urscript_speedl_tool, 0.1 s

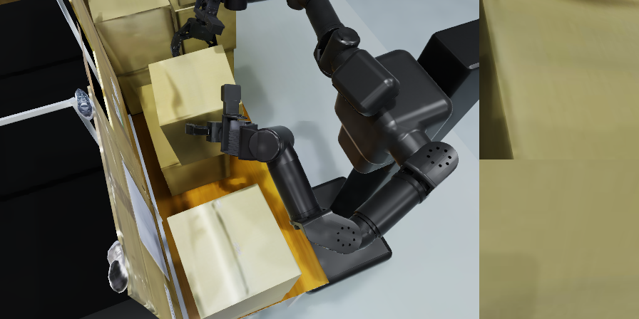R -176 901 876, -35 83 -43, -86 -47 -21, 103. L -109 897 625, -45 68 58, 89 37 25, 103. Camera 1356, 0 87 49, 100 0 0

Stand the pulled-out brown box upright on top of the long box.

speedl(in_tool([-0.153, 0.132, 0.040, -0.01, -0.23, 0.08]), a=5) # right
rq_move(0) # right
speedl(in_tool([0.044, -0.163, 0.150, -0.07, -0.14, 0.07]), a=5) # left
rq_move(0) # left
